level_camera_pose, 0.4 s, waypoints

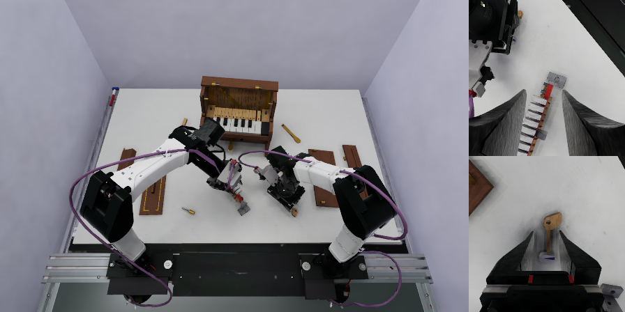R 213 951 366, 0 100 1, -67 0 -74, 34. L 18 796 361, 75 54 -38, -55 19 -81, 36. Camera 971, 1 86 51, 100 -1 0
R553738341500600501433500426034 L504699340575554462445519419036

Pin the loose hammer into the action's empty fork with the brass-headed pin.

R555739341500600500433500426034 L504699341575554462445519419037
